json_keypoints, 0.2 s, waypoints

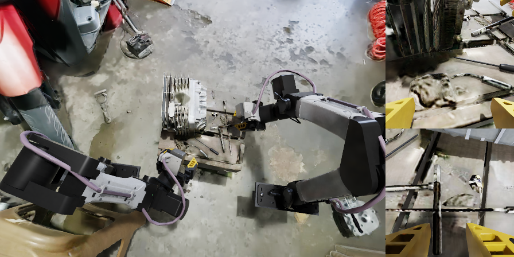R 243 -119 374, -9 75 -65, 97 20 10, 31. L 92 58 361, 83 -35 -43, -32 -94 13, 69. Camera -14 9 1054, 29 4 -96, 13 -99 0
{"right": {"points": [253.2, -209.4, 452.2, 218.3, -123.8, 371.6, 267.6, -113.8, 376.8]}, "left": {"points": [-8.3, 99.0, 412.1, 77.5, 15.9, 366.3, 106.1, 99.1, 354.9]}}

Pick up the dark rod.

{"right": {"points": [252.3, -207.7, 451.1, 215.9, -121.0, 372.5, 264.8, -110.7, 377.2]}, "left": {"points": [-4.5, 98.2, 416.4, 84.5, 16.6, 373.8, 112.3, 100.7, 364.1]}}
